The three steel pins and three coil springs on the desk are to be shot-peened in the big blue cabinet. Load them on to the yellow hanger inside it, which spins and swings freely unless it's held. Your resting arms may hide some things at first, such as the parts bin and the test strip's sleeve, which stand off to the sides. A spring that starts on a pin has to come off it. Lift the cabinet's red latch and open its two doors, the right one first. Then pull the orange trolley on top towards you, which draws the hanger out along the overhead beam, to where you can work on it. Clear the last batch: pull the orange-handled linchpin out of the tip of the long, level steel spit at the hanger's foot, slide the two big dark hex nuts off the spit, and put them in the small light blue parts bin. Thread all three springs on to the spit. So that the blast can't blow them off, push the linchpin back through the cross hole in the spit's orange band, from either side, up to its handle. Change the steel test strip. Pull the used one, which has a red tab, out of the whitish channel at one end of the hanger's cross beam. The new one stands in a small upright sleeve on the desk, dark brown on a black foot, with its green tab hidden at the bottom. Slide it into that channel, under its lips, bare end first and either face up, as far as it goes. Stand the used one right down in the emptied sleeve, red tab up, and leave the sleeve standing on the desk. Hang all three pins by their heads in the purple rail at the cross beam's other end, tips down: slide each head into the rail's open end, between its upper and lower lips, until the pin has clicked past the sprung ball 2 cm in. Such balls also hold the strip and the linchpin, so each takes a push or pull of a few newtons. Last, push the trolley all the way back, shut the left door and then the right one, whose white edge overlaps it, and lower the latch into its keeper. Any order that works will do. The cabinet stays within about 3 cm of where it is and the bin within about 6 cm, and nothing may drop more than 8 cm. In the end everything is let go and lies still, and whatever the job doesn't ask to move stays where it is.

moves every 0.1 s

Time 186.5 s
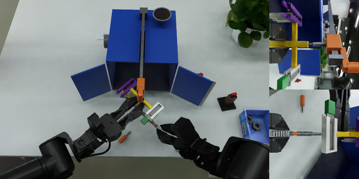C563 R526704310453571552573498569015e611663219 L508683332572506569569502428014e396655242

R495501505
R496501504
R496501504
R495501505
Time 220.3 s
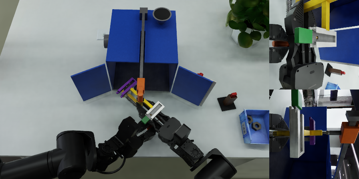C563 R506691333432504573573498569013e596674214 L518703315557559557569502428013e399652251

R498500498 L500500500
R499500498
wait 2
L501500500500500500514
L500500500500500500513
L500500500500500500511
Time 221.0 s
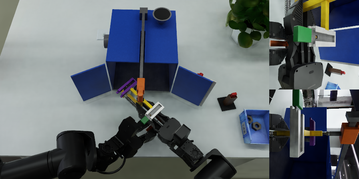C563 R505691332431504573573499569012e596674214 L518703314557560557569502428022e399652251

L500500501500500500505
hold
hold
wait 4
L489499489
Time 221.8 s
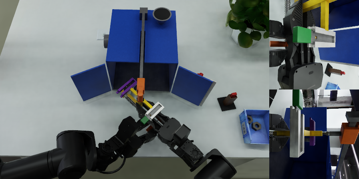C563 R505691332431504573573499569012e596674214 L517703314557559557570502428025e398651250

L479497478
L484499483
R500500500500500500519 L486498481
R500500500500500500519 L479497476
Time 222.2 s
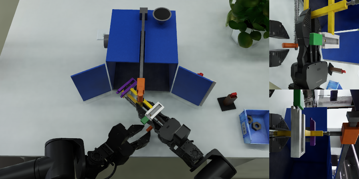C563 R505692332431505573573499569019e596674214 L509701308557559557570502428025e391648245

R500499501501500500517 L485500481
R500496502501500500507 L484497497501501498481
R499495501 L476491510503502496481
R499493501 L466492515503501497486
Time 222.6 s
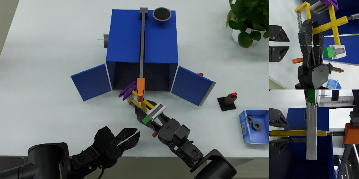C563 R505693332431506573573499569030e597673213 L501699307561556557568501427008e384642238

R499493501 L478494510
R510493491 L479495510502500498500
R520493480 L475491512503501496500
R528497475 L465491517504500497500
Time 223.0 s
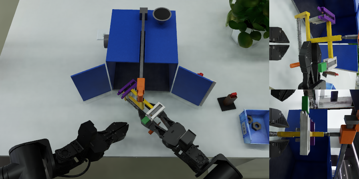C563 R510692327431505572572498569030e601671210 L492695312564550558567501426004e379636233

R517498485 L478495510
R517497485 L479495510502500498500
R522494480 L475491512502501496500
R528497475 L465491517503500497500
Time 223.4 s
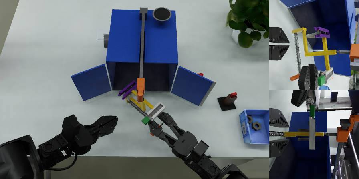C563 R518691319431505572572499569030e608666203 L482691317567545559566500425004e376632230

R517497485 L478495510
R509490490500501500519 L478496510502500498500
R507479490500501500519 L474492512503501496500
R508476487499500499514 L464491518504500497500
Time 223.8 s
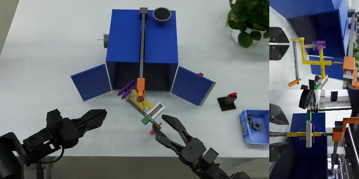C563 R523688313432506573573499568045e615661199 L473688322570540559565500424004e375628227

R505484492500500499505 L478495510
R498477496500500499500 L478495510502500498500
R494468498498501498500 L475492512502501496500
R491456498499500498500 L465492518503500497500
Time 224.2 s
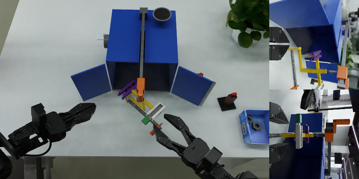C563 R522679311433511574574500567048e620654199 L464684327573534560563500423004e374627226

R493470499 L478495511
R494471499500500499500 L477495511502499498500
R494467499498501498500 L474490512503501496500
R490454498499500498500 L466490516504500496500
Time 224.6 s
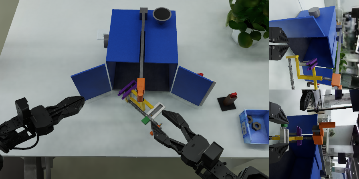C563 R520669310434516574575501566048e624649203 L454681332575528560563500422004e374627226

R494469500 L479495511
R494468500501499499500 L479496510502500498500
R494467499498500497500 L475492512502502497500
R491454499500500497500 L466490518503500497500
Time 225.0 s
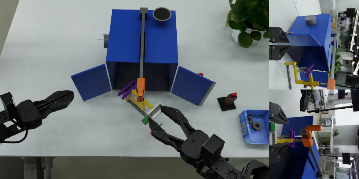C563 R517658309435522573575501566048e627646208 L444678337577523559561499421004e375629228

R494467500 L479492512503499498500
R493467501502500499500 L485495514502500498500
R492466501498501498500 L487494518502501497500
R490457501e495498532 L485493521502500498500
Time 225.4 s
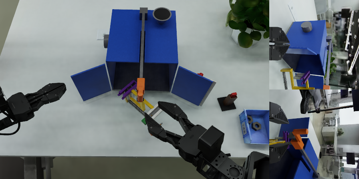C563 R514648309436526573575501566048e626646216 L438675343578519559560500420004e377632231

R488469508503500500500e491503530 L498495523
R487486511 L508498524
R487492511 L513498521
R492493508 L507499514
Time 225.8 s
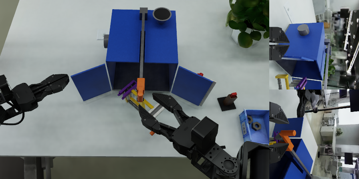C563 R510643312437526573575500566048e622649225 L441674352579518559560500420004e380635237

R492496508 L507500510
R493498509 L508501508
R493499508 L509500507
R494498507 L507500505
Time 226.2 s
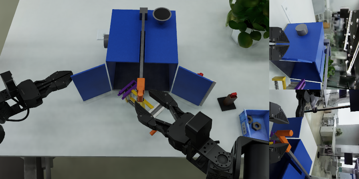C563 R508643315436526573575500566048e619651229 L444674355578518559560500420004e382637240

R495499506 L506500505
R496498506 L506501504
R495499505 L506501504
R495498505 L506501504
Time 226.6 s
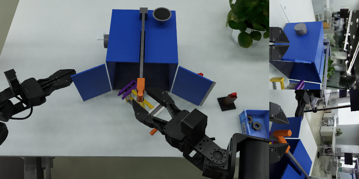C563 R506644317437526573575500566048e617653230 L447674356578518560561500420004e383637241

R497498504 L504501503
R499497503
R499497501
R499497501
R499497501
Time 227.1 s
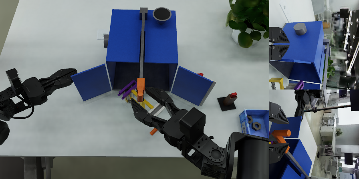C563 R505644318437525573575500566048e616653231 L448674357578518560561500420004e383638241

R500497501500500500460
R500497501500500500460
R500496502500500500462
R500496502501500500481
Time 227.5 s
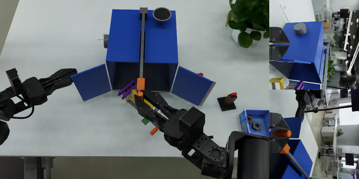C563 R505644317436527572575500566016e616653232 L448674357578518560561500420004e383638241

R500496502501500501485
R500496502501500501485
R500496501501500501485
R500496501
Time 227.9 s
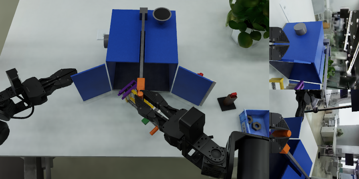C563 R505644317436526572575499566016e616653232 L448674357578518560561500420004e383638241

R500496501
R500496501
R500496501
R500496501
R500496501
R500497501
R500497501
R500497501
R500497501
R500497501
R500497501
R500497509500502500490
R501497517
R501497528500504501490
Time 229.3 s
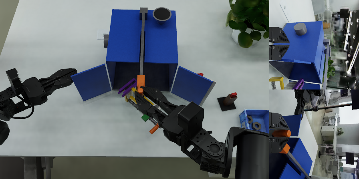C563 R506644322438527573576500565017e614653234 L448674357578518560561500420004e383638241

R502498536501505501490
R501498528501504500490
R501498527500503500490
R502498533500504500490
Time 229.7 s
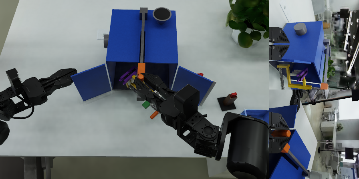C563 R506644333441526576579500561017e610655240 L448674357578518560561500420004e383638241

R502498527501504500490
R502499527501504500490
R502499533500504500490
R502499527500504500490
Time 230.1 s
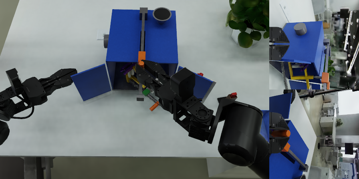C563 R507644345445526579582500557017e605655245 L448674357578518560561500420004e383638241

R502499528500504500490
R502499534500505500490
R502499527500504500490
R502499526501503499490
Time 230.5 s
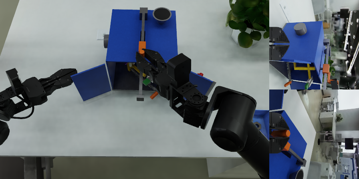C563 R507644355449526582585500553017e600655250 L448674357578518560561500420004e383638241

R503499532501504499490
R502499527500504500490
R502499523500503500490
R502499522500503500490
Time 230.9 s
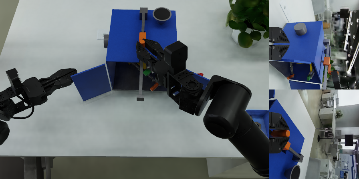C563 R508644365452526584587500550017e596653255 L448674357578518560561500420004e383638241

R502500521500503500490
R502500516
R502500513500502500490
R502500511
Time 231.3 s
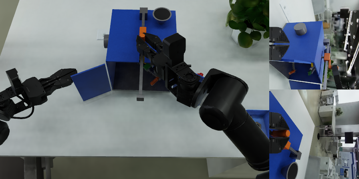C563 R508644371454526585588500548018e593652258 L448674357578518560561500420004e383638241

R502500510500502500490
R502500509
R502500509500502499490
R502500509
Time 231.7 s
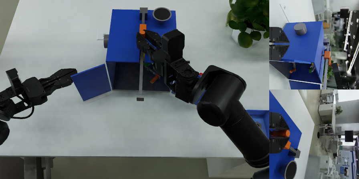C563 R509644374455526585588500547018e591652259 L448674357578518560561500420004e383638241

R502500508
R502500505
R502500502
R502500501
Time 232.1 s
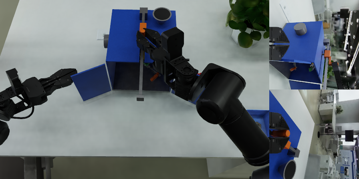C563 R509644375455526585589500546018e591651260 L448674357578518560561500420004e383638241

R502500501
hold
hold
hold
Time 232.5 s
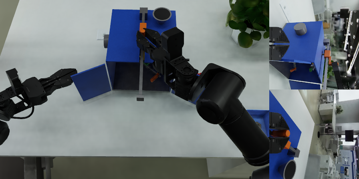C563 R509644376455526586589500546018e591651260 L448674357578518560561500420004e383638241

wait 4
R501500502
R501500503
R501499504
R501499505
R501500505
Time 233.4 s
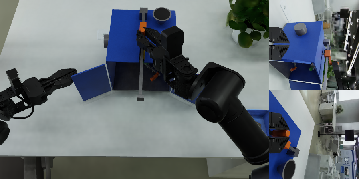C563 R509644377456526586589500546017e590651260 L448674357578518560561500420004e383638241

R501500504501501500490
R501499504
R500500500500500500490
hold
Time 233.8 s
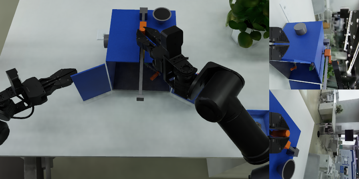C563 R509644377456526586589499546017e590651260 L448674357578518560561500420004e383638241

R500500499
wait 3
R500500499500500500534 L505499491
R500500499500500500534 L511499481501500499500
R499501499500500500530 L516500471501499499500
R497504498499499500513 L519502466500497500500
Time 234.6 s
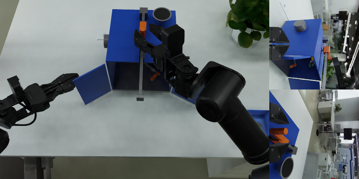C563 R510642378457525587590499544048e590651260 L451673350576517563563501423004e380635236

R496505497 L514501475
R496505497 L519501476499498499500
R496505497 L522500475500495499500
R496505497 L524501473499497499500
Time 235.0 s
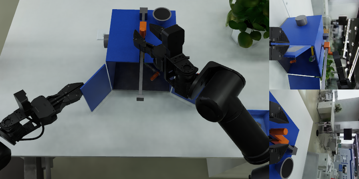C563 R509642378457525587589499545050e591651260 L457674341572517567568501427004e376632230

R504499485 L527501477499497499500
R511492474 L531500480500494500500
R514489476 L530500481499495499500
R515496475 L531500486499495499500
